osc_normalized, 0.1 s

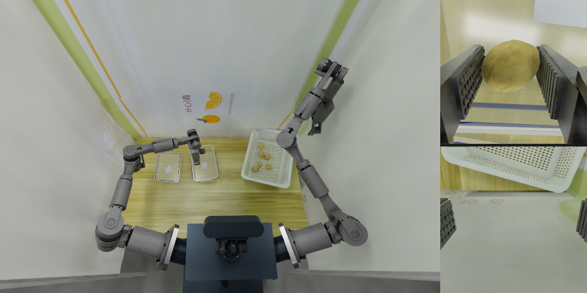R 475 -383 409, -1 1 -100, 100 0 -1, 81. L 486 158 23, 1 1 -100, -98 -18 -1, 38. Camera -97 45 1324, 46 -2 -89, -2 -100 1

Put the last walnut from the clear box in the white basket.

[0.000, 0.000, 0.000, 0.000, 0.000, 0.000, -1.00, 0.000, 0.000, 0.000, 0.000, 0.000, 0.000, 0.34]
